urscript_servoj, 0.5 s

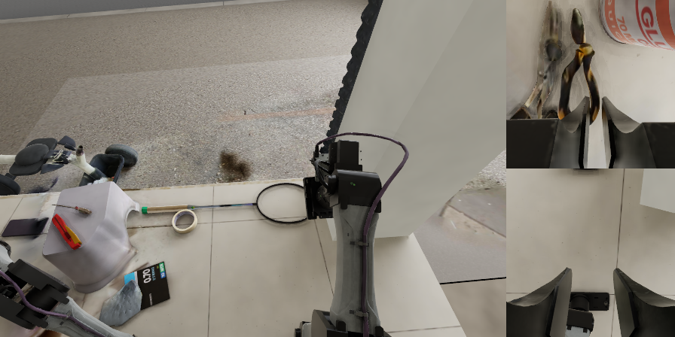R joints -11 86 111 -88 -6 -10, 276 -252 301, 47 1 -88, 0 -100 -1, 42. L joints 59 141 126 -56 -30 -91, 247 711 43, -28 50 -82, 49 81 33, 12. Camera -42 -57 886, 64 -4 -77, -7 -100 0
servoj([-0.1917, 1.4970, 1.9327, -1.5303, -0.1075, -0.1688]) # right
rq_move(132) # right
servoj([1.0221, 2.4661, 2.1938, -0.9694, -0.5270, -1.5836]) # left
rq_move(220) # left

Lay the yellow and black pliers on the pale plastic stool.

rq_move(131) # right
servoj([1.0237, 2.4063, 2.1941, -0.9830, -0.5319, -1.5733]) # left
rq_move(255) # left
